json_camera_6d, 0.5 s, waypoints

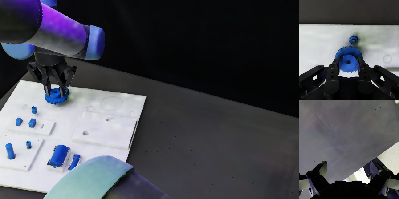R 316 80 825, -1 76 65, 47 58 -67, 85. L -261 -28 1339, 0 75 66, 98 12 -14, 31. Camera 911, 0 -76 -66
{"right": {"position": [0.316, 0.080, 0.825], "rotation": [0.882, -0.296, 0.366, 0.471, 0.575, -0.669], "gripper": 0.085}, "left": {"position": [-0.261, -0.028, 1.339], "rotation": [0.188, -0.645, 0.741, 0.982, 0.122, -0.143], "gripper": 0.031}}

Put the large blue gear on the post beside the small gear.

{"right": {"position": [0.316, 0.080, 0.825], "rotation": [0.882, -0.296, 0.366, 0.471, 0.575, -0.669], "gripper": 0.085}, "left": {"position": [-0.261, -0.021, 1.344], "rotation": [0.188, -0.644, 0.741, 0.982, 0.122, -0.143], "gripper": 0.000}}
